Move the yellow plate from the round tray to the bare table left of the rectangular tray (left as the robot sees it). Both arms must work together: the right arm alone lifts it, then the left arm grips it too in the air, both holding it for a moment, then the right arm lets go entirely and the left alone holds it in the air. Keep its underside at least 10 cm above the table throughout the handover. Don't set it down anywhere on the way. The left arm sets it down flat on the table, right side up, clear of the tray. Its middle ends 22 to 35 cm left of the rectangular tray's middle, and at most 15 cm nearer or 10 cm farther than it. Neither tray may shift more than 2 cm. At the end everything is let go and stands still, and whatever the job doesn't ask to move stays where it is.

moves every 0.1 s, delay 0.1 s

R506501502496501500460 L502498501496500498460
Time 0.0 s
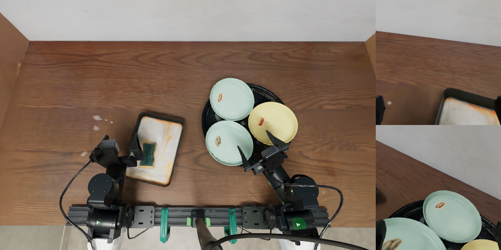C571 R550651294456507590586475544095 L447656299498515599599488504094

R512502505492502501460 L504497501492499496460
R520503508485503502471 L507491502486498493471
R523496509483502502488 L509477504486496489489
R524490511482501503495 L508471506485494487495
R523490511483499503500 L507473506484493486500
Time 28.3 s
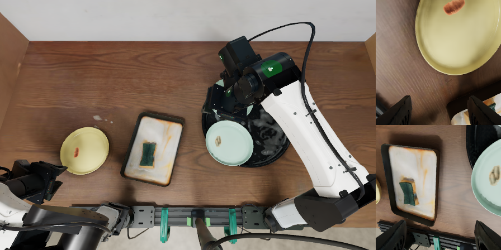C571 R518637308463593507591537482059 L402665268514593534534463586048

hold
hold
L501502499
hold
L501502499
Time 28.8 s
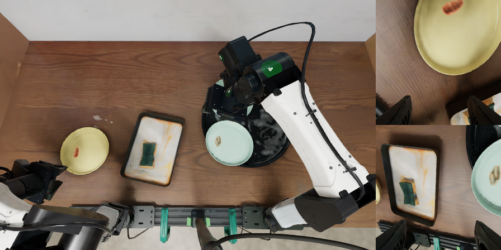C571 R518637308463593507591537482059 L402665268514593535534463586048

L501502499
L501501499
L501501499
hold
hold
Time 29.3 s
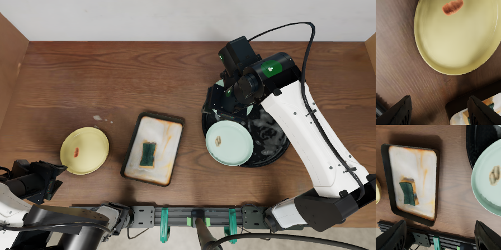C571 R518637308463593507591537482059 L402665268514593535534463586048

hold
hold
hold
hold
hold
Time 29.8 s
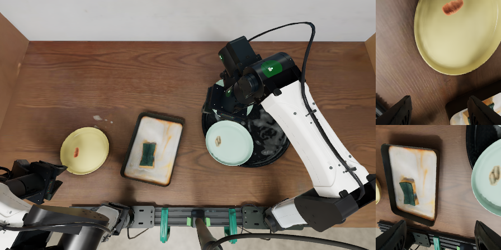C571 R518637308463593507591537482059 L402665268514593535534463586048

done
